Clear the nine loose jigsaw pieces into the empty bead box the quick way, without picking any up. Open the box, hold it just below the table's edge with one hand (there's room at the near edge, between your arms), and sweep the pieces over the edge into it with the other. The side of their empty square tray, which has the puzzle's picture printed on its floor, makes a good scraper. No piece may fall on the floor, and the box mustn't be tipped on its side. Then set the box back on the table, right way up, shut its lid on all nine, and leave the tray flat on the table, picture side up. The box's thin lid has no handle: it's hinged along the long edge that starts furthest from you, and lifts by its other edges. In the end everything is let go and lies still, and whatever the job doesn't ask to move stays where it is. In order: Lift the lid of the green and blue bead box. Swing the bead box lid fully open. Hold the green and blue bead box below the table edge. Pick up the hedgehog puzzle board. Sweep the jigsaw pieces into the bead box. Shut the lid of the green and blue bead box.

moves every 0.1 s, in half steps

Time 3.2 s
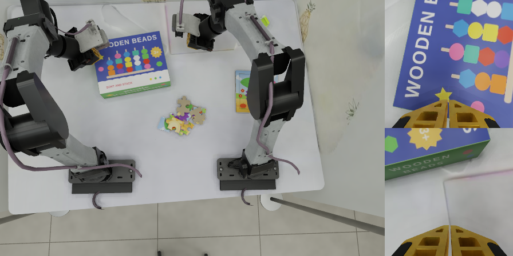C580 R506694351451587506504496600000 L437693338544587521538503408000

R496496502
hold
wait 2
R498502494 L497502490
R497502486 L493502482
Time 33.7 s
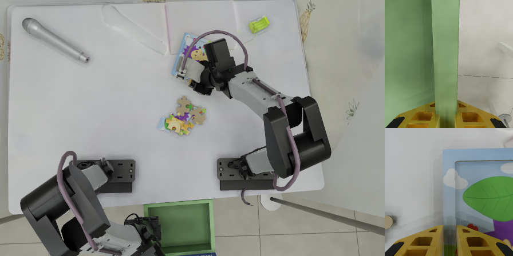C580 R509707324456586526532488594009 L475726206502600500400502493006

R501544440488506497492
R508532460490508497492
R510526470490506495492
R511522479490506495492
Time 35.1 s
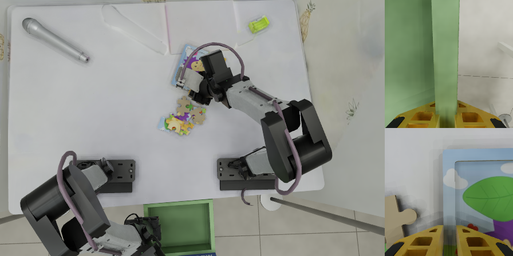C580 R509711318457587523534492594009 L475726206502600500400502493006

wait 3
R500506496
R498508492
R495514482
R489516475
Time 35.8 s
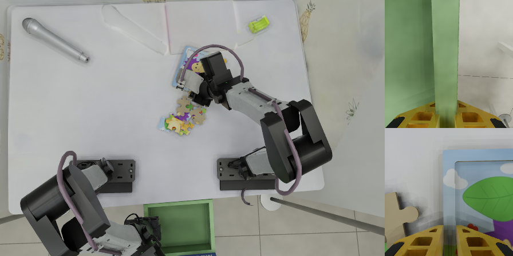C580 R510712317458587524534491593009 L475726206502600500400502493006

R484516457
R485518443
R486518431492500500492
R488518429492500498492
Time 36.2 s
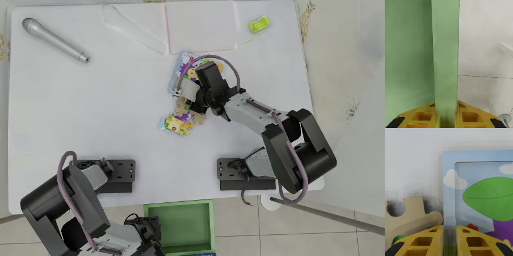C580 R506712310456586526533489594009 L475726206502600500400502493006

R490518427490498497492
R494518430490496497492
R496518430490494497492
R498518428490490495492
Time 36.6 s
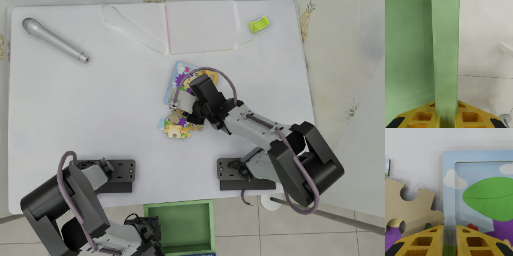C580 R503712301455586524529489595009 L475726206502600500400502493006

R498518426490488495492
R498516426492488496492
R500516426492488496492
R500516428492488496492
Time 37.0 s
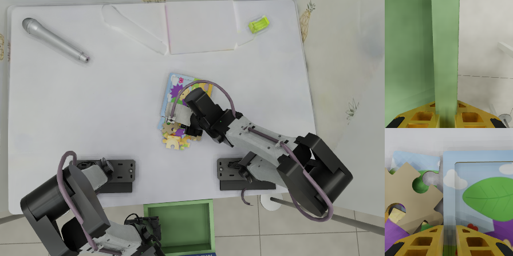C580 R501712293452586520522489597009 L475726206502600500400502493006

R500516430492488496492
R502516430490488493492
R502516430490488493492
R502514432492490494492
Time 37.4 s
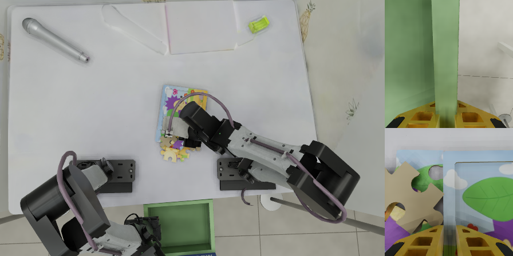C580 R499712282451586515513490599009 L475726206502600500400502493006

R504514432492490496492
R504514432492490496492
R504514434494490494492
R504514434494490494492
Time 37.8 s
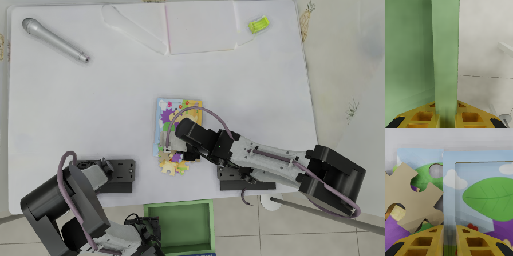C580 R497712272450586510506491599009 L475726206502600500400502493006

R505514444494492494492
R505512452494494496492
R506510470494496496492
R507508484
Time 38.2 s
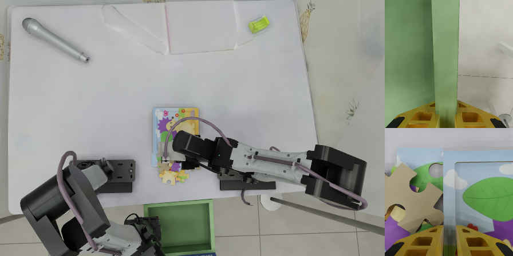C580 R496712265449586507500492600009 L475726206502600500400502493006

R508508492
R508508492
R508508492
R508508492
R506506492
R504506494
R504506494
R504504494
R504504494
R504504494
R504504494
R504504494
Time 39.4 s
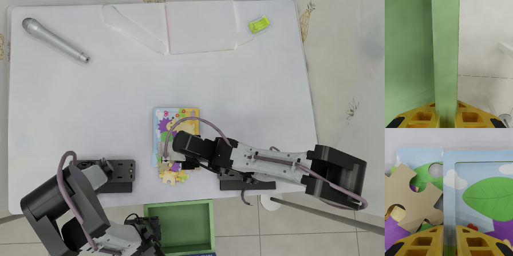C580 R496712265450586507501493600009 L475726206502600500400502493006

R504504496
R504504496
R504504496
R504504496
R504504496
R504504496
R504504496
R503504490 L498500500
R503504482498498500492 L498500500
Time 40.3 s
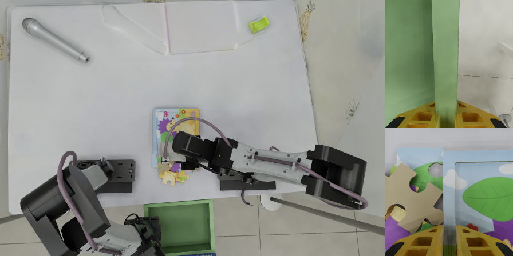C580 R496712264450586506500493600009 L475726206502600500400502493006

R506506468 L494500500
R506506460500502502492 L492500500
R508508456 L492500500
R508508458500508502492 L490500501
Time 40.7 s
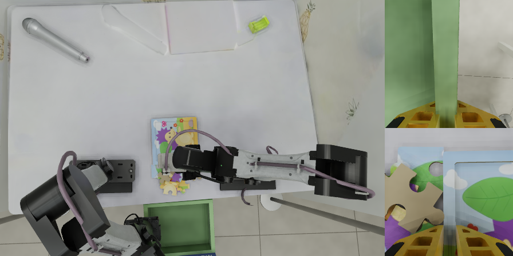C580 R496712256449586503496494600009 L475726206502600500400503494006

R508508460500510502492 L490500501
R508508462500510500492 L492500502
R508508460498510500492 L492500502
R506508460498512500492 L492500502
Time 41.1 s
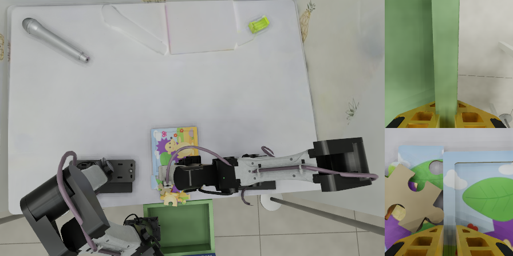C580 R496712247448585503495494600009 L474726206503600501400503494006

R504506458498512500492 L492500502
R500502460500512502492 L494498502
R498502458498510502492 L496498502
R496502454496510500492
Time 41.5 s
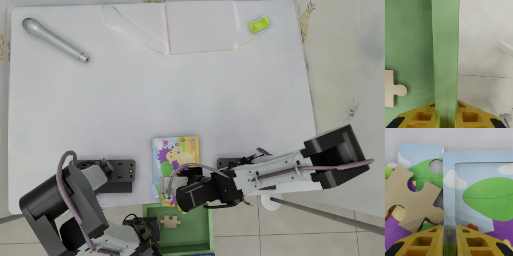C580 R497712240447584505497492600009 L474726206503600501400503494006

R497502450494508500492
R497502446494506500492
R499502444492506500492
R499502442490506499492
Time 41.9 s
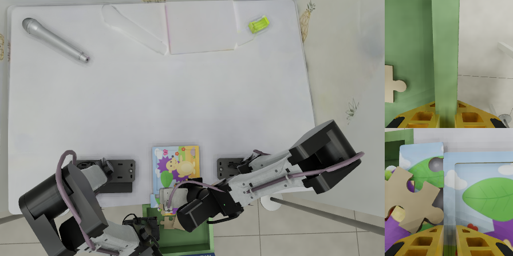C580 R496712232446584507498491600009 L474726206503600500400503493006

R499502440488506497492
R499502438488504497492
R499502446488504497492
R500502456488502497492
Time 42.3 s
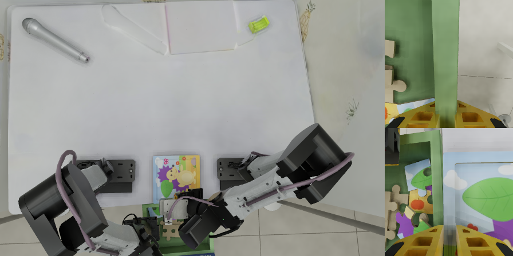C580 R496712226446584507500491600009 L474726206503600500400503493006

R502502472488502495492
R501500480488500495492
R499494484488500495492
R497488488488500497492
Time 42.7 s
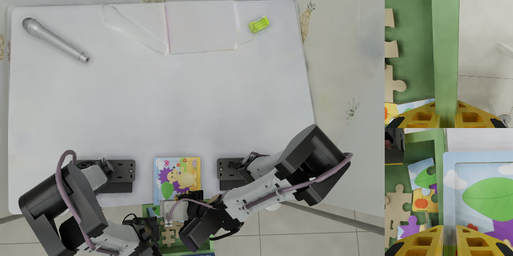C580 R497712224447585507500492600009 L474726206503600500400503493006

R494472496488500497492
R490458505490500499492
R482446531492502504492
R471438553493502512492
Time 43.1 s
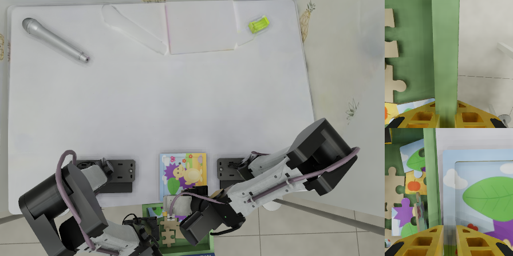C580 R502711229456589506501494600009 L474726206503600500400503493006

R465438586495504516492
R468448612497502518492
R481466635503500514492
R486472641505494512492
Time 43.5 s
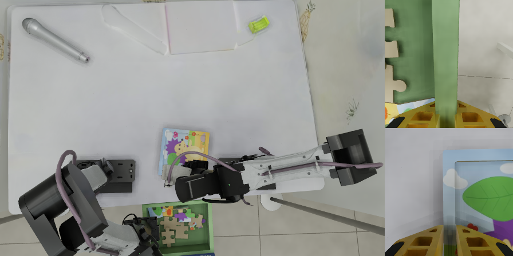C580 R500706250455589507513498599009 L474726206503600500400503493006

R492474642507490512492
R496474640509488513492
R509474637511494513492
R515474639513502513492
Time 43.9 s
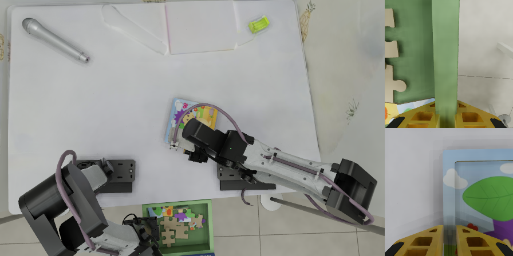C580 R506708273457590510523500597009 L474726206502600500400502493006

R524466644515516513492
R530458652519526515492
R526450650523530515492
R526452644523530513492
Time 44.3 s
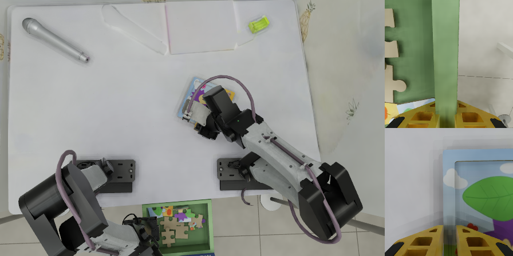C580 R515708291460590517542502591009 L474726206502600500400502493006

R518454617521522511492
R511456597522516509492
R498456572522506507492
R493458562524502507492
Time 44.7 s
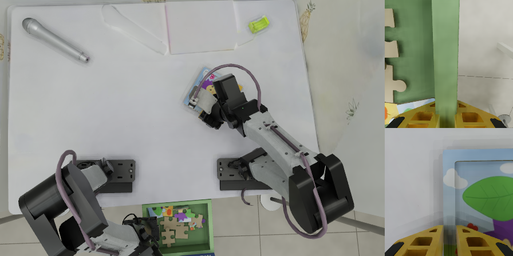C580 R519708298461590520549502587009 L474726206502600500400502493006

R489458555524500507492
R491458554522502507492
R491460552522502507492
R491460552522502507492
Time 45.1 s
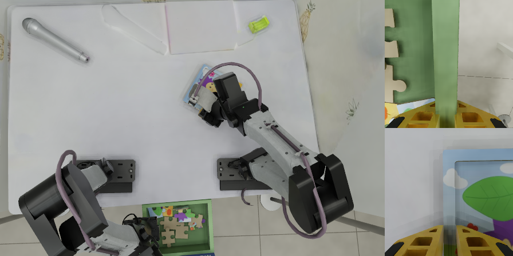C580 R518706301459588523549500587009 L474726206502600500400502493006

R492466542518502505492
R497478524510500503492
R499488512506502500492
R500492508
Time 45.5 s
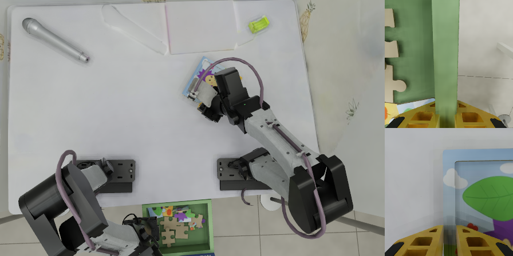C580 R517703304458586527549497587009 L474726206502600500400502493006

R500496504
R500496504
R502498504
R502498502
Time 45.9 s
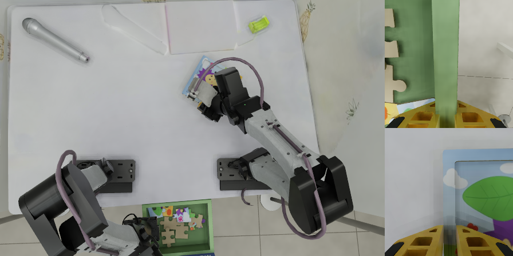C580 R517703305458586528550496587009 L474726206502600500400502493006

hold
hold
hold
hold
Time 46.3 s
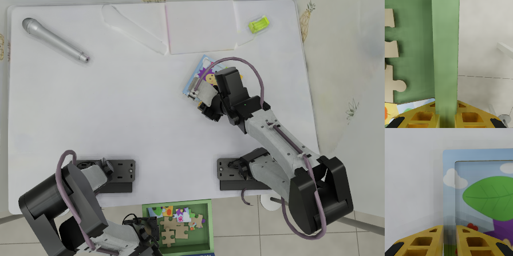C580 R517703305458586529550495587009 L474726206502600500400502493006

hold
R510502503500508500492 L500500498
R520504507498516500492 L500498496
R545508516498536500492 L500492492
R567514524496552500492 L503488486498500500495
R585520525494566500492 L505472478492500500495
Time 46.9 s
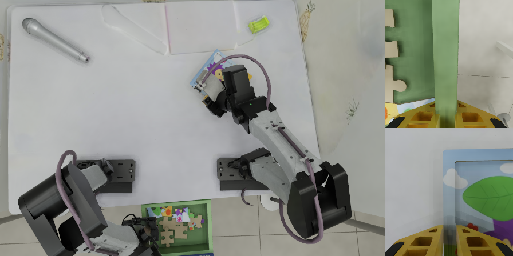C580 R524701310463584539565493576009 L473726206501600501400501494006

R593532517490572499492 L508458470486500497495
R600540511488576499492 L512434467478500495495
R600540511488578499492 L518418467476500495495
R600538511488580499492 L524396469474500493495
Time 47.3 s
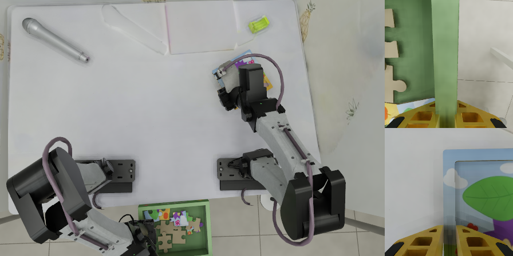C580 R538701317479584550589495546009 L471717204499600494400499493006

R600540511488580501492 L529382474474502493494
R592548505484574501492 L537374486476502491494
R584550501484568501492 L540374498479502489494
R558554493488548501492 L541390526483504487494
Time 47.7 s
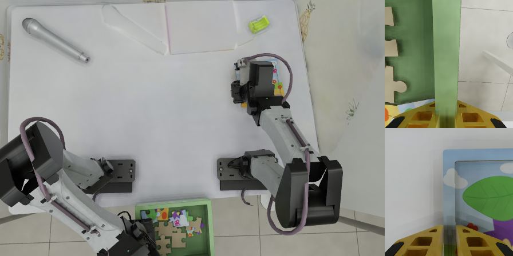C580 R551705321496585552599497512009 L471701209496599489401495490006

R538554492492532502492 L542404546485504487494
R521554481490518501492 L539424560481512487494
R514560467484512501492 L538436570477518487494
R512552467486508501492 L535450586477522487494
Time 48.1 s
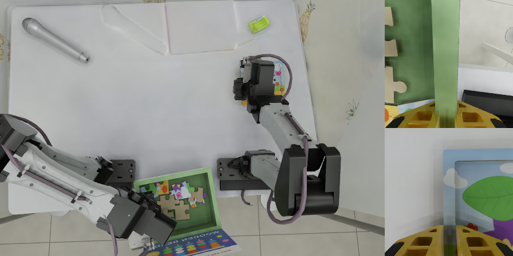C580 R554708323500584554600498503009 L473693225496600491402494481006

R510542468486506499492 L531464596479528487494
R508538468486504499492 L529472602481526485494
R508536468488502499492 L528478604481526483494
R508534468488502499492 L524480607483516479494
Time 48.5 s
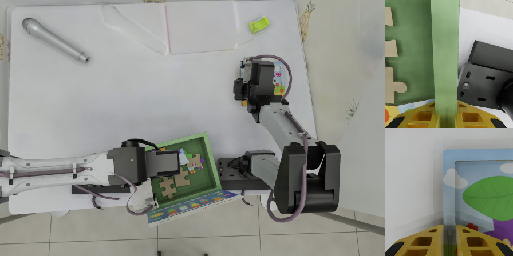C580 R555709323500585553600499502009 L472691250494599487405490472007

R506534468488502499492 L526480614485508477494
R503528476490502499492 L526480612489492477494
R503516486494502500492 L530478612493482474494
R502508492496502500520 L537482598496470472494
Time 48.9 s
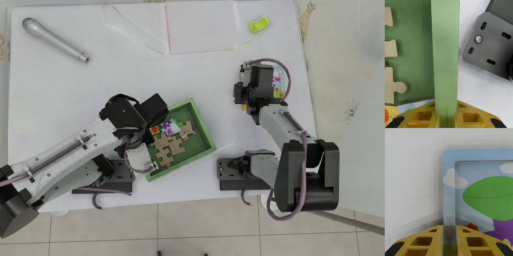C580 R555712320500587550600499501011 L468692268495599483412488454007

R502508492496500500520 L545488593500462472494
R502506494498500500515 L554494575502454472494
R502504496 L557496565502446472494
R500500496 L561498555501436474494
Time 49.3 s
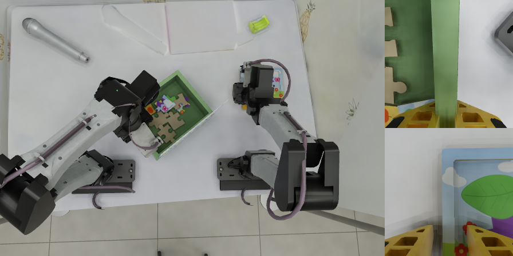C580 R555712320501587550600499501028 L468694279501599487424492435007

R500498496 L561500551501430474494
R500472496 L560504545499428476494
R500448496 L556508543497426476494
R500416508 L550514539495426478494
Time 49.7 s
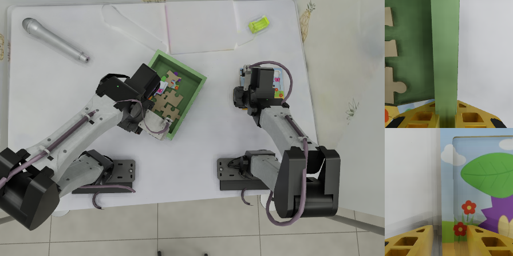C580 R555712315501590544600499501028 L472696287508600496452500412007

R498384534514500499500 L548516537495426478494
R495356552520500499500 L546518535495434480494
R493348550520500499500 L542518534497442480494
R492348546520500501500 L537522528497456482494
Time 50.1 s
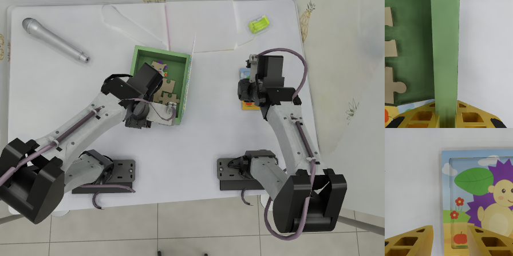C580 R556698316502591541600498500028 L475701292511599501487502401007

R490348542520498501500 L533522522499468484494
R488366537520498501500 L529520518499482486494
R486384533518498501500 L529516516499492486494
R479418525516498501472 L529510516501500486494
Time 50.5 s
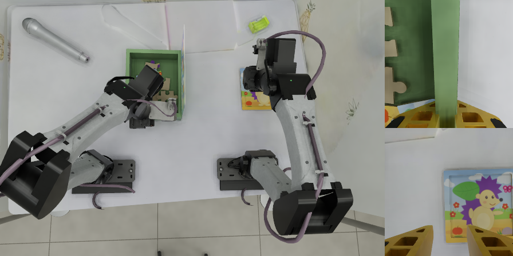C580 R556680319502590544600498499018 L476706293513599502502502400006

R473440523514498501472 L527506513501504488494
R455454518512498501492 L523504511501504488494
R441454517512498501500 L523502511501504490494
R425450520512500503500 L524502509501506490494
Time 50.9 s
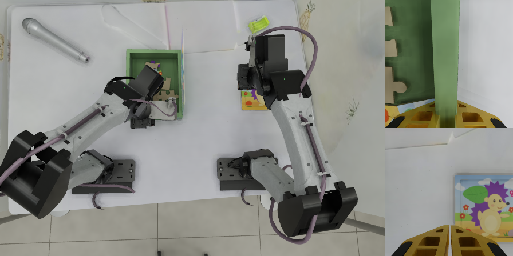C580 R550677320502589545600497502000 L476706293514599502503502400006

R417448520510504503500 L523502511501506490494
R413448521510506503500 L524502509501506490494
R411448521512508503500 L520500507500506492495
R419450520512510505500 L518500509500506492495
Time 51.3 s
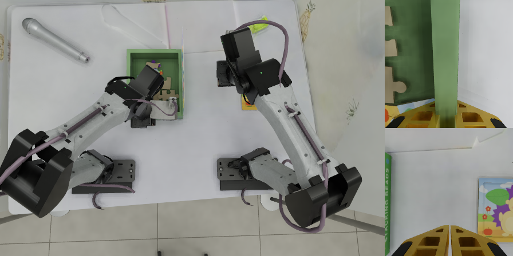C580 R534674321502590544600496504000 L476706294514599502503502400006

R427450518512510505500 L518500509500504492494
R445454517512508505500 L518500509500506492494
R457458516512506505500 L518500509500506492494
R473464513512506505500 L518500507500506492494
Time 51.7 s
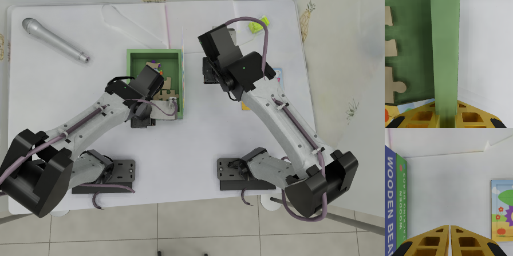C580 R527672322503589545600496501000 L476706294514599502503502400006

R481466511512504505500 L518500507500506492494
R485466511510502505500 L518500507500506492494
R485468511510500505500 L518500507500506492494
R485468511510498505500 L518500507500506492494
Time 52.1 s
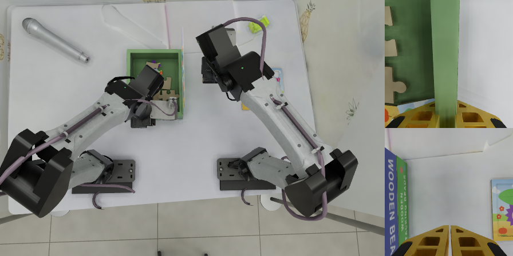C580 R527671322504589546600496499000 L477706294514599502503502400006

R485468509510498505500 L518500507500506492494
R488474507508498502500 L518500507500506492494
R492482504 L518500507500506492494
R498490502 L518500507500506492494
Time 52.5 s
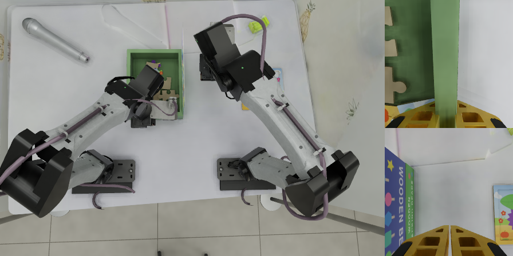C580 R525668323502587549600497500000 L477706294515599502503502400006

R500496500 L516500507500506492494
L516500507500506492494
L516500507500506494494
L516500507500506494494
L516500507500506494524
L516500507500506494524
